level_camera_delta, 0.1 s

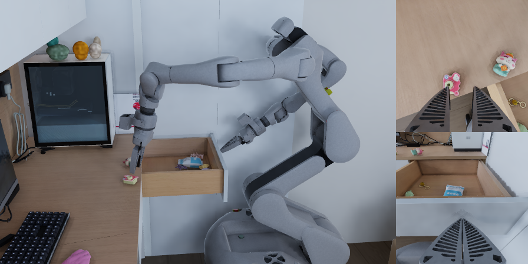R 126 822 1988, -81 57 -8, -10 1 100, 0. L -248 711 1545, -23 97 5, 23 0 97, 52. Camera 768, 0 34 94, 100 0 0

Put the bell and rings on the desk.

R500500500500500500500 L537484556499530498494
